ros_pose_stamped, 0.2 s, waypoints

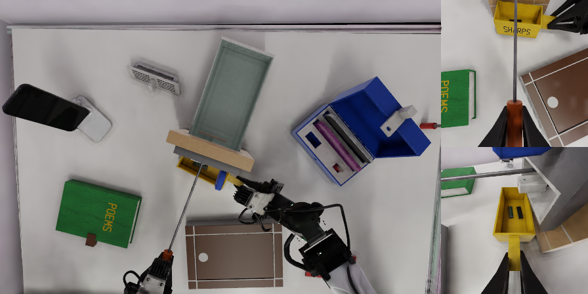R 400 -29 33, 38 77 -52, 89 -45 -1, 16. L 235 145 97, 53 -19 -83, -36 -93 -1, 21. Camera 537 8 599, -8 2 -100, 0 -100 -2
right_pose: {position: {x: 0.3996, y: -0.0287, z: 0.0333}, orientation: {x: -0.744, y: -0.453, z: -0.416, w: 0.262}}
right_gripper: {position: 0.0160}
left_pose: {position: {x: 0.2346, y: 0.1448, z: 0.0966}, orientation: {x: 0.940, y: -0.174, z: 0.288, w: 0.049}}
left_gripper: {position: 0.0209}

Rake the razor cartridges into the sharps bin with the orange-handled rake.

right_pose: {position: {x: 0.3996, y: -0.0286, z: 0.0333}, orientation: {x: -0.744, y: -0.453, z: -0.416, w: 0.262}}
right_gripper: {position: 0.0001}
left_pose: {position: {x: 0.2383, y: 0.1437, z: 0.1038}, orientation: {x: 0.940, y: -0.167, z: 0.292, w: 0.052}}
left_gripper: {position: 0.0104}
